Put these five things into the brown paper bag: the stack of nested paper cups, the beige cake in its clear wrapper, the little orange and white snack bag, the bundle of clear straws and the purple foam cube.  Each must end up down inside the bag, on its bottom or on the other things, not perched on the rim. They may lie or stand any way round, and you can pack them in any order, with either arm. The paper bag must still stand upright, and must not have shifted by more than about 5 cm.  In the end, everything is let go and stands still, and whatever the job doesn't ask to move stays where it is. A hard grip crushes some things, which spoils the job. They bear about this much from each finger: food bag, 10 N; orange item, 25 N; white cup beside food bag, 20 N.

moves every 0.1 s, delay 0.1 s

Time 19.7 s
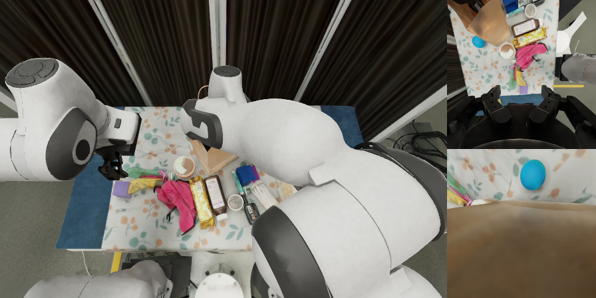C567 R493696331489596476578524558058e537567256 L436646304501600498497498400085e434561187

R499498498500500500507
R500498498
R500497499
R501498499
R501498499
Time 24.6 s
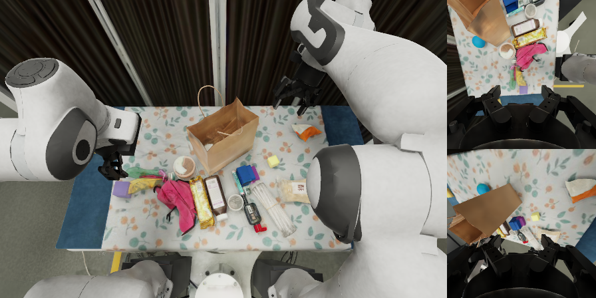C567 R551663350464583457593536492085e558570266 L436646304501600498497498400085e434561187

R503519465485525503500
R503519466486525503500
R503520468486525503500
R504521469487525503500
R504521470487526502500
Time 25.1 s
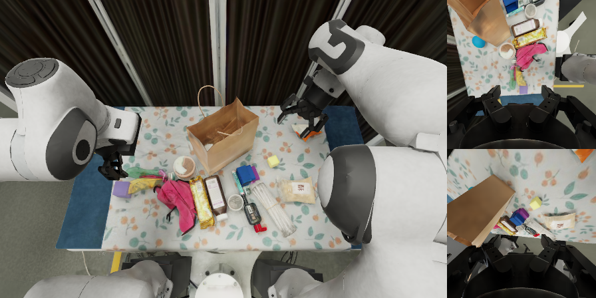C567 R554672337448572454584534458085e561569264 L436646304501600498497498400085e434561187

R504521471487526502500
R504521471487526502500
R504521472487526502500
R505521472487526501500
R505521473487526501500
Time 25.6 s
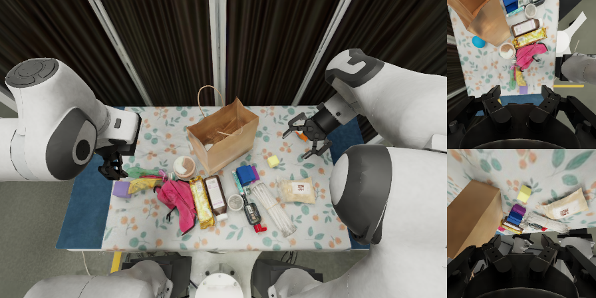C567 R557682324432562461564524427085e564567263 L436646304501600498497498400085e434561187

R505520473487526501500
R505520473487526501500
R506520474487526501500
R506520474487526501500
R507520475487526501500
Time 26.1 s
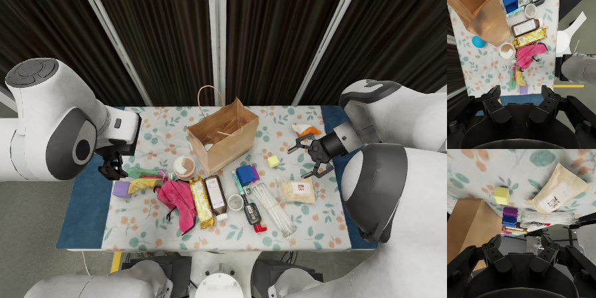C567 R560690312421555472539509408085e567567261 L436646304501600498497498400085e434561187

R505513484491519501500
R505512486492517501500
R504511490492516500500
R504512491492516500500
R504509494494512499500
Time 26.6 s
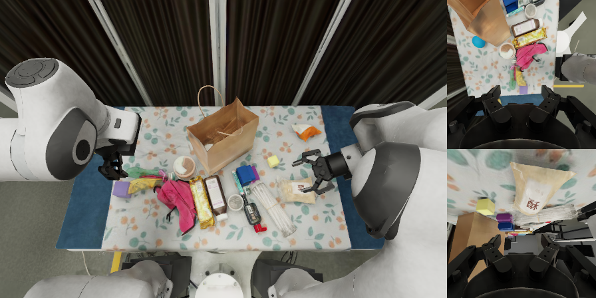C567 R561695305416551482520499402085e570567261 L436646304501600498497498400085e434561187

R505509496495511499500
R505508498496510499500
R505507498496510499500
R505507498496509500500
R505507499497509500500
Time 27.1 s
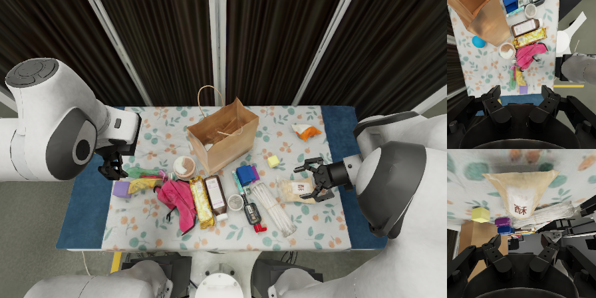C567 R562698301414550488509492401085e571567260 L436646304501600498497498400085e434561187

R506508499497509500500
R506509499497508499500
R506507501497507499500
R505506503498505499500
R505504506499503499500
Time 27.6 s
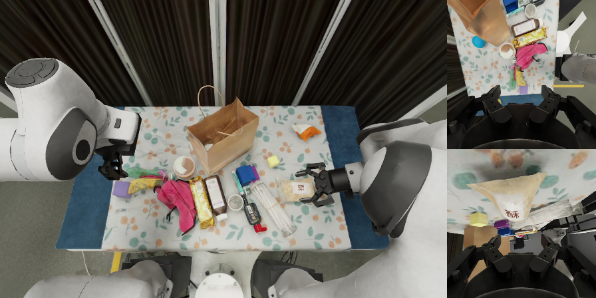C567 R563700298413548493502488401085e572567260 L436646304501600498497498400085e434561187

R504504507
R504504507
R504504507
R504504506
R504503504
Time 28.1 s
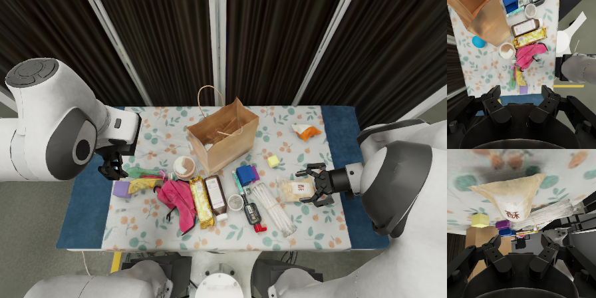C567 R563700299413549494500488401085e572567260 L436646304501600498497498400085e434561187

R503503503
R502502502
R500501501
hold
hold
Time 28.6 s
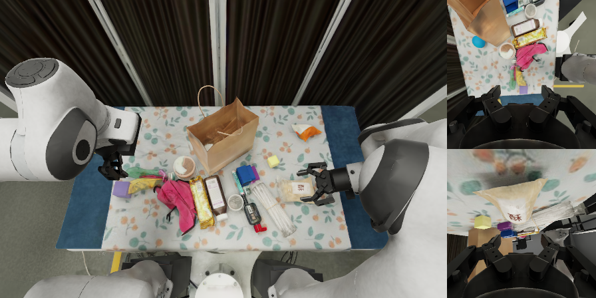C567 R564701299413549495499488401085e572567261 L436646304501600498497498400085e434561187

hold
hold
hold
hold
R500514500
R501529501
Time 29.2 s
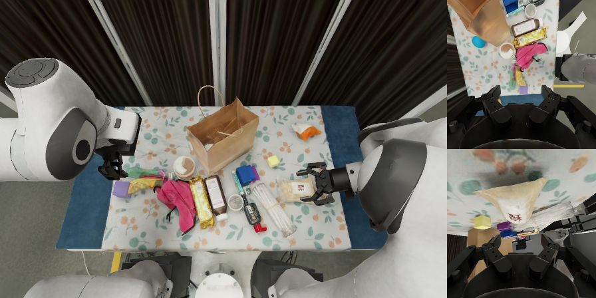C567 R564701300413549494499487401085e572569263 L436646304501600498497498400085e434561187

R501534501
R501537500
R501536500
R501532501
R502528501
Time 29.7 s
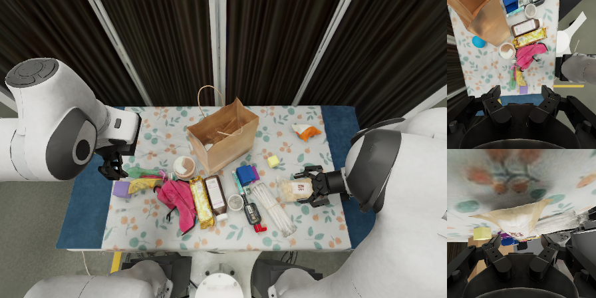C567 R564711300413549494498485401085e572574269 L436646304501600498497498400085e434561187

R502523501
R502519501
R502514501
R501510501
R501507500
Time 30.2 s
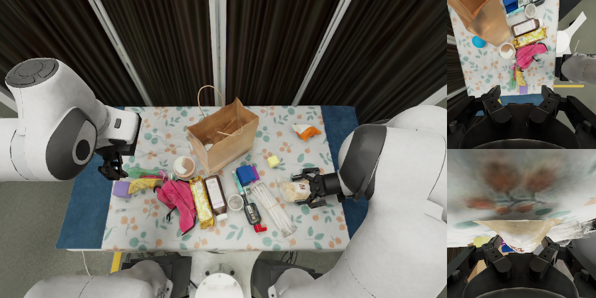C567 R564717300413549494499485401085e573579274 L436646304501600498497498400085e434561187

R501505500
R501504501
R501504501
R501503501
R501503500
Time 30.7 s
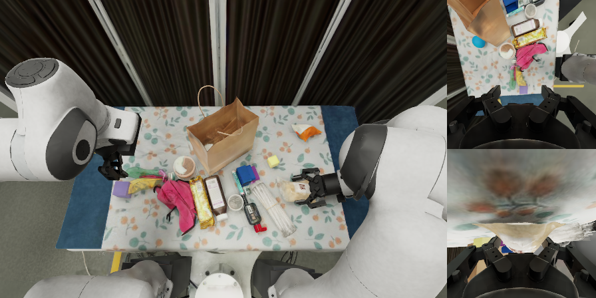C567 R564718300413549494499487401085e574579275 L436646304501600498497498400085e434561187

R500502500501500500493
R500501500500500500493
hold
hold
hold
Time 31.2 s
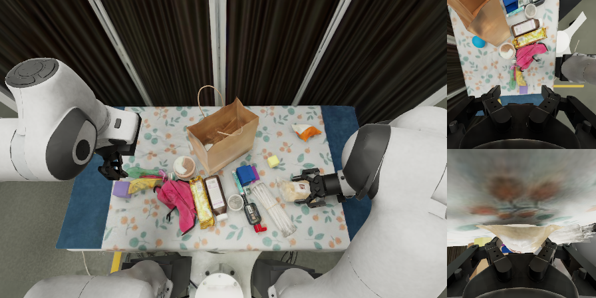C567 R564718300413549495499488401078e575579274 L436646304501600498497498400085e434561187

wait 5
R499489499
R499478499
R499467499
R499456499
R500459497
R499465495
R498474492
R498480491
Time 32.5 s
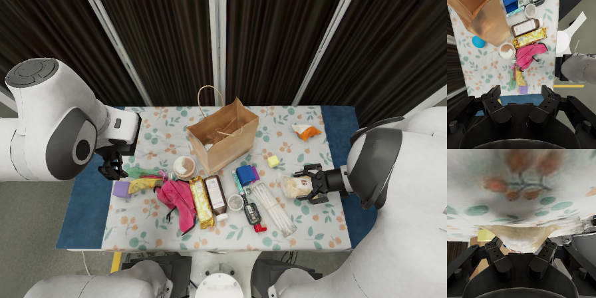C567 R565712302414550495499489401078e574574270 L436646304501600498497498400085e434561187

R498484490
R498486493
R499489497
R499492499
R500496500
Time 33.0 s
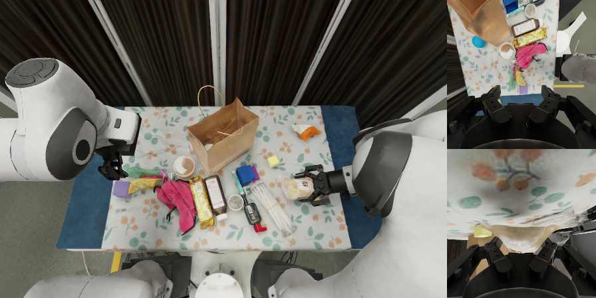C567 R564707300413549494499487401078e574572267 L436646304501600498497498400085e434561187

hold
R500502500
R500503500
R501503500
R501503501
R501503501
R501503501
R501503501
R501503501
R501503501
R501502501
R501501502
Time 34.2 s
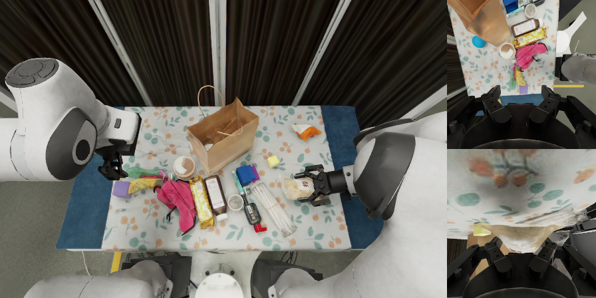C567 R564707299413549494499487401078e573571266 L436646304501600498497498400085e434561187

R501501502
hold
hold
hold
hold
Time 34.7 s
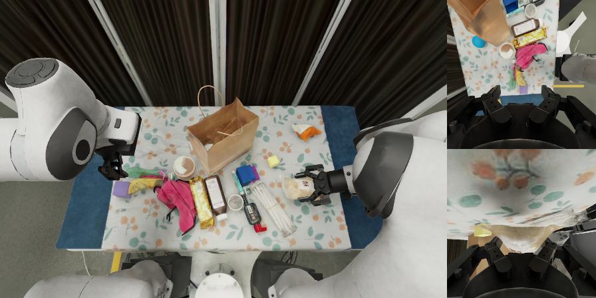C567 R564707300413549494499487401078e573571266 L436646304501600498497498400085e434561187

hold
R499475500
R499452500
R499431501
R499417501501500498500
R495418502503498497500
R491425502505496496500
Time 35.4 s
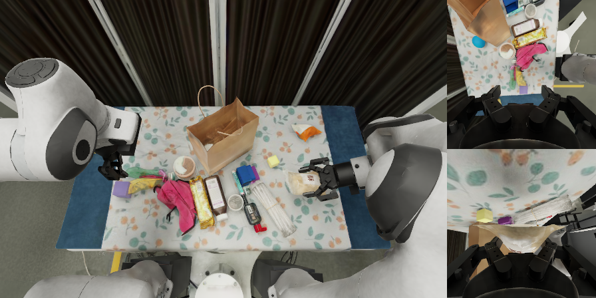C567 R565689302413549492502488401078e572564255 L436646304501600498497498400085e434561187

R486442504507491496500
R483456507509487495500
R481470510510482494500
R482478515511480492500
R483482519512478492500
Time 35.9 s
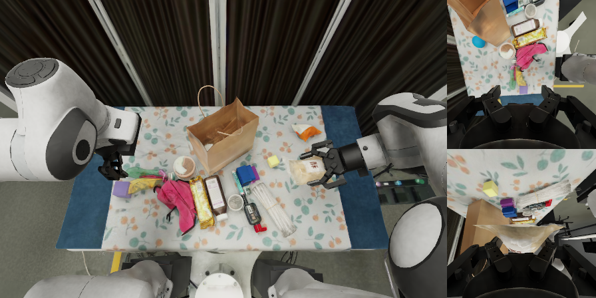C567 R561673306417554486516498401078e570557240 L436646304501600498497498400085e434561187

R485484521514477492500
R487484521515476492500
R489484521515476492500
R489484522515476492500
R490484523515477492500
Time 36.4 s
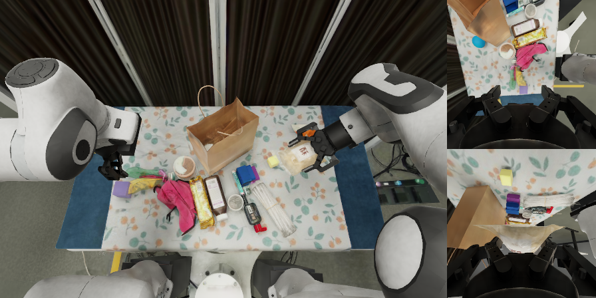C567 R554667314428564472544511411078e566557240 L436646304501600498497498400085e434561187

R490484523515477492500
R490485524515477492500
R490486524516477492500
R490486525516477492500
R491487527516477492500
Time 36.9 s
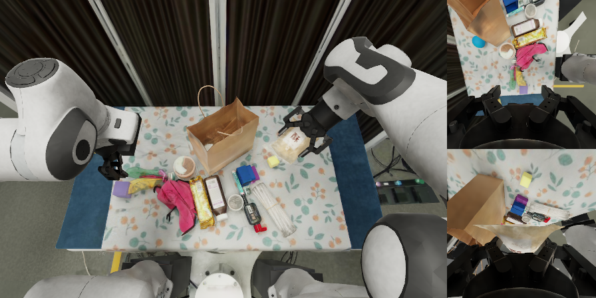C567 R549661322443574465569520431078e563557241 L436646304501600498497498400085e434561187

R491487528516477492500
R491487529516477492500
R491487529516476492500
R490488530516476492500
R490488530516476492500
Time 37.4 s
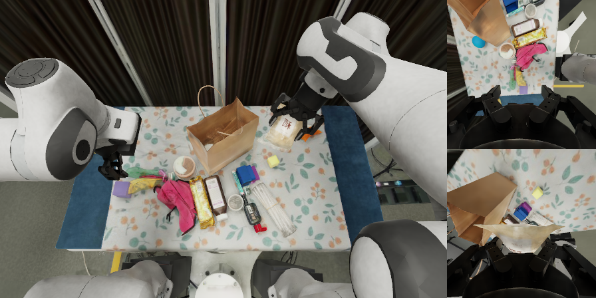C567 R543655331462586465589524462078e560557242 L436646304501600498497498400085e434561187

R490488531516477492500
R490488531516477492500
R490487532516477492500
R490486532516477493500
R490486532516476493500
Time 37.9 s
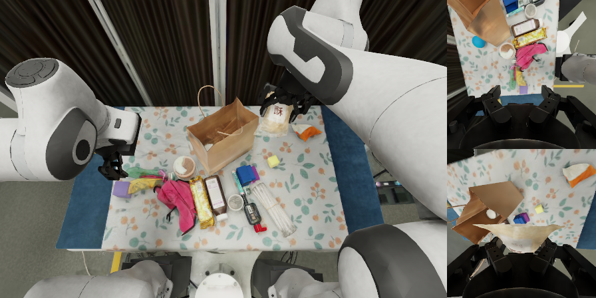C567 R538651339477593471597521491078e557557242 L436646304501600498497498400085e434561187

R490485532516476493500
R489485532516476493500
R489485532516477493500
R488485532516477493500
R488484532516477493500
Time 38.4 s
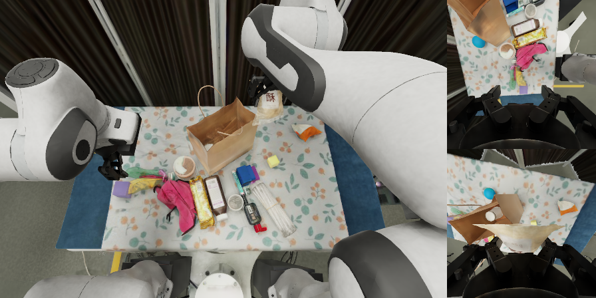C567 R533645350493599485596511526078e555557243 L436646304501600498497498400085e434561187

R487484531516476493500
R487484530516477493500
R481485522515479494500
R476486514513481495500
R468488500510486496500
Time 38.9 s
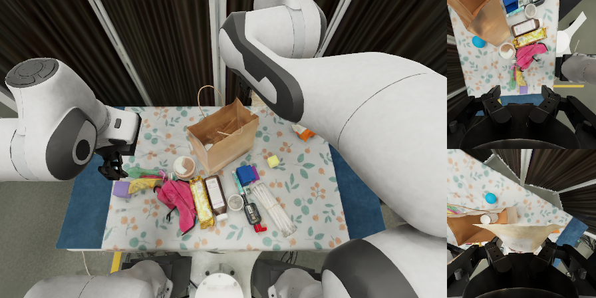C567 R527641358502600500587499550078e553557242 L436646304501600498497498400085e434561187

R463489489508490497500
R468490485507493498500
R469492479506497499500
R470494474505500500500
R468495471505501500500
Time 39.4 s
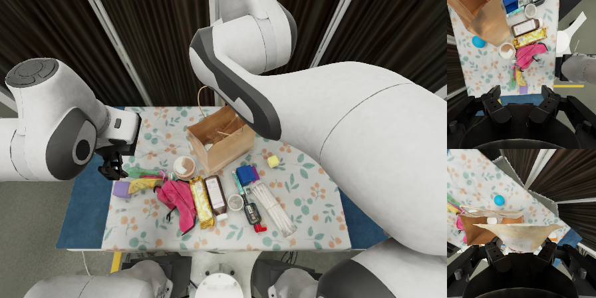C567 R512639354504600505579494560078e551557239 L436646304501600498497498400085e434561187

R476495476505501500500
R475499476505501500500
R474502475505502500500
R476504476504502500500
R484517483504502500500
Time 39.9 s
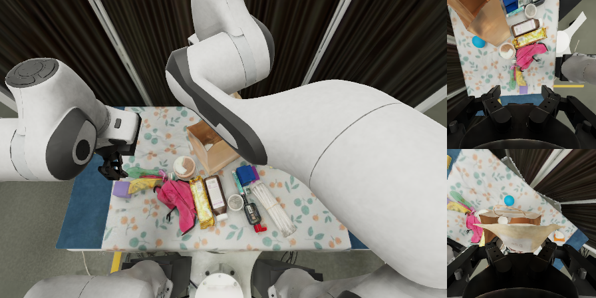C567 R500640344505600505579493561078e550556236 L436646304501600498497498400085e434561187

R494529490504502500500
R502531496505502500500
R506537499504502500500
R507540501504502501500
R507538502504502501500
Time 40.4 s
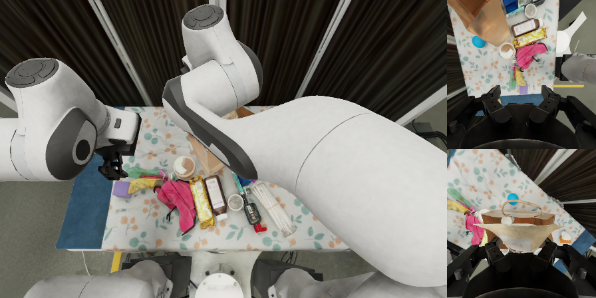C567 R498652341505600506579493561078e549556236 L436646304501600498497498400085e434561187

R508541503504502501500
R508543503504502500500
R508539502504502500500
R507541503504502500500
R507542504504502501500
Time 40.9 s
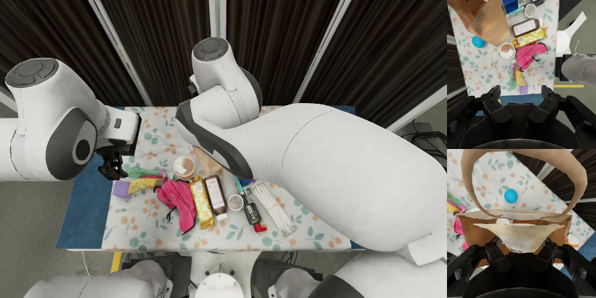C567 R500667341505600506579492561078e548557240 L436646304501600498497498400085e434561187

R506538504504502501500
R506540505503502501500
R505541507503501501500
R504537508503501501500
R503534508504501500500
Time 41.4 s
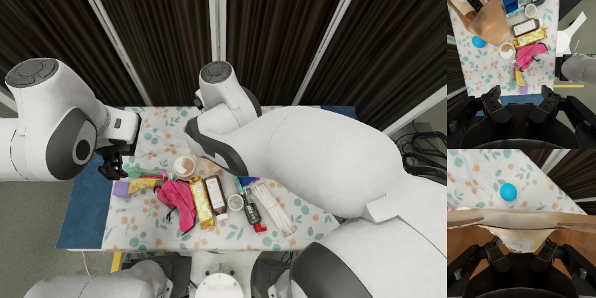C567 R501684342505600506579493560078e545561248 L436646304501600498497498400085e434561187

R503529508504502500500
R502523507504502501500
R502518506504502501500
R502510505504501501500
R502508505503501501500
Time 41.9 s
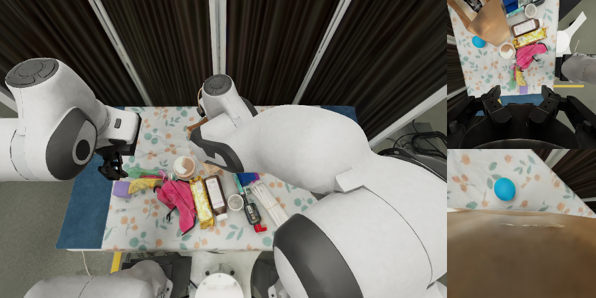C567 R502694343505600506579492560078e543564253 L436646304501600498497498400085e434561187

R502506505503502501500
R502506505504502501500
R502507506504502501500
R502508505504501501500
R502508505503501501500
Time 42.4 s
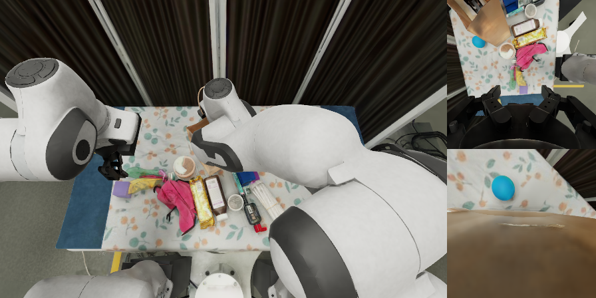C567 R502698343505600506579492560078e542565255 L436646304501600498497498400085e434561187

R501505505503501501500
R501502505503501501500
R501501505503501501500
R501501505503501501500
R501501505503501501507
R501501505503501501507
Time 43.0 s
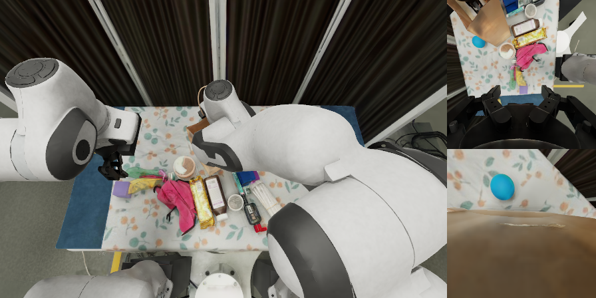C567 R502699343505600506579492560079e541566256 L436646304501600498497498400085e434561187

R501501503503501501500
hold
hold
R501500498
R501500497
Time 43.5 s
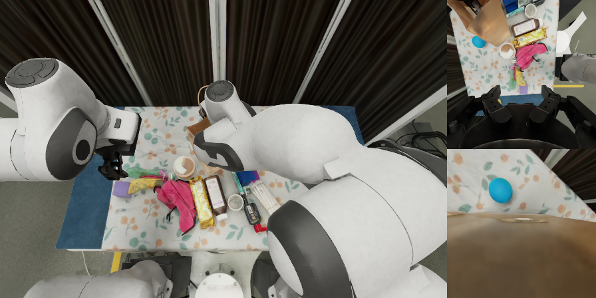C567 R502699345504600509580491560085e542566257 L436646304501600498497498400085e434561187

R501500497
R501500497
R501500497
R501499498
R500499498
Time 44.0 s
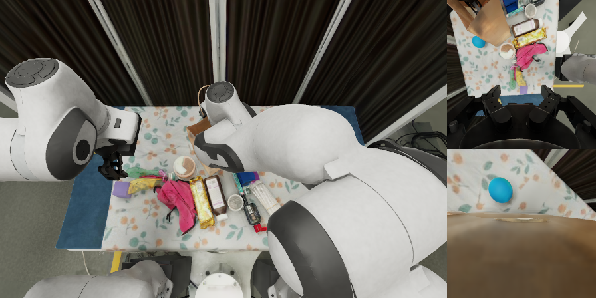C567 R502699344504599509580491559085e542566257 L436646304501600498497498400085e434561187

hold
hold
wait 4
R499485499 L494511499500500500487
R498470498 L487522499500500499487
R497455497 L481532498501500499491
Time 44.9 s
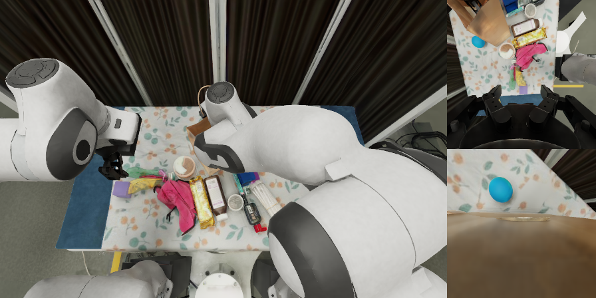C567 R502698344504599510580491559085e542565255 L436647303501600497497497400072e434561187

R497456496 L481529500
R497451496 L479531499
R497450495 L478531500502502500500
R496448495 L476534500502502499500
R496457496 L479528500
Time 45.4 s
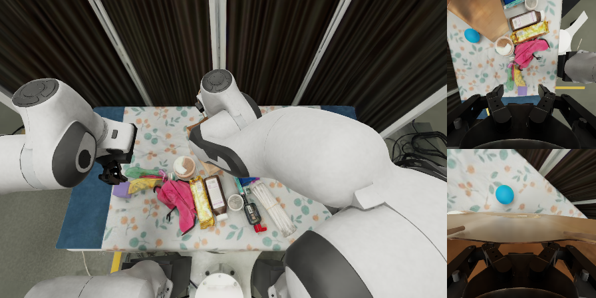C567 R501684344505599511580489560085e545561248 L431657302503600497498497400072e434560189

R495455496 L478529500
R494453496 L478531500
R493449496497501501500 L476534500502502500500
R493457497497500502500 L479529500
R494455497498500502500 L478531500
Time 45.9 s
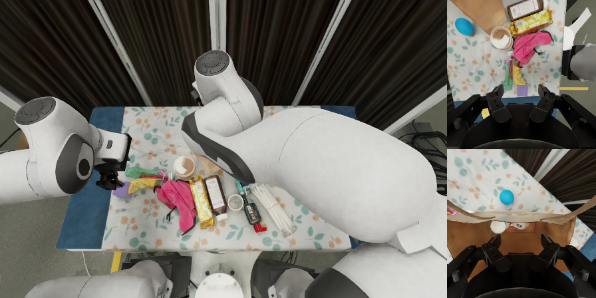C567 R501667343506599511580488559085e548557240 L423670301506600498498498400072e433557195

R495453497497500502500 L476533500502501500500
R496450497497499502500 L474537500
R501451502497499502500 L472541499501502500500
R507454506497499502500 L471544498501502499500
R511461508497498502500 L472541499
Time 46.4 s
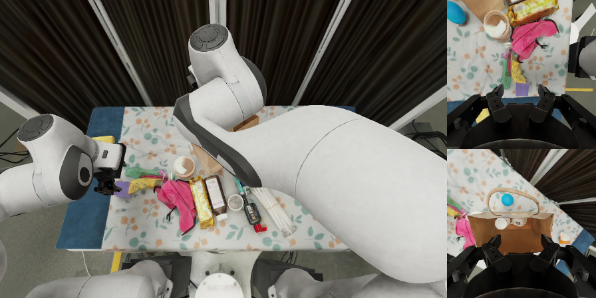C567 R502652343507599512581488557085e551556235 L416682301507600499498499400072e431555204

R519472514497498503500 L472542499
R526479519497498503500 L472543499
R529485521496498503500 L473541500501501499500
R533490523496498503500 L481530500
R533494525496499503500 L489518502
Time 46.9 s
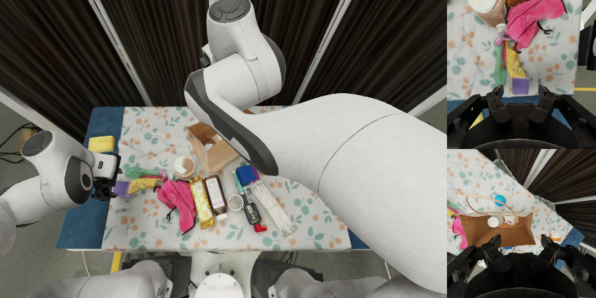C567 R513645350507599512581488557085e553555234 L407697299509600499498499400072e428553218

R532498526496499503500 L495507505
R532504526496503503500 L498501507
R532508525497507503500 L499498508
R522507520497506503500 L499499506
R520512516498511504500 L499500504
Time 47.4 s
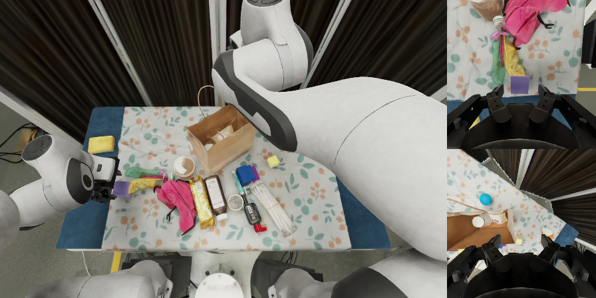C567 R528648357508599510585488551085e554556238 L406698300509600500497500400072e427553223

R520516513498516505500
R522521511499522505500
R524525510499525505500
R525529509500526505500
R525530507500527505500
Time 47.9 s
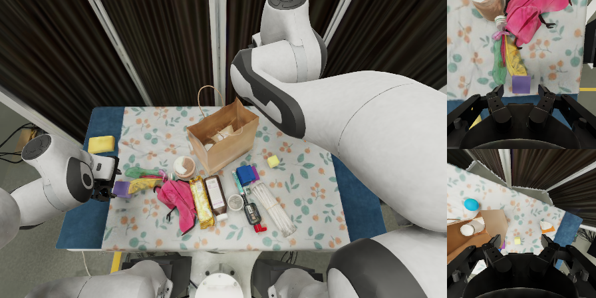C567 R538654360508599507595490531085e555557242 L405698300509600500497500400072e427553223

R525530506500528505500
R525529506500528505500
R525528507501528505500
R526528507501528505500
R526529507501528505500
